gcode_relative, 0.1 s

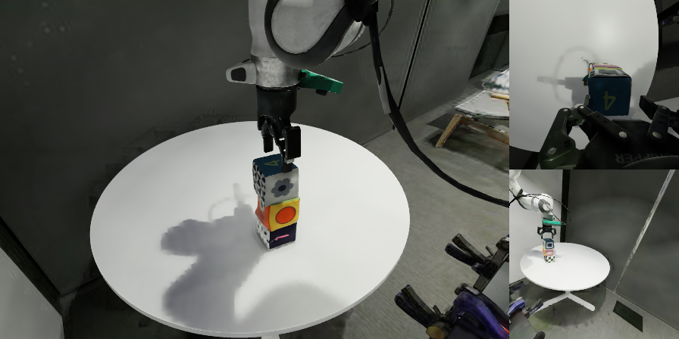R 571 226 243, -1 0 -100, -97 24 1, 88. Camera 197 529 549, 69 -45 -56, -57 -82 -5

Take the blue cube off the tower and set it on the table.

G91 G1 X0.1 Y0.3 Z-5.7 A0.0 B0.0 C0.0 S87.7
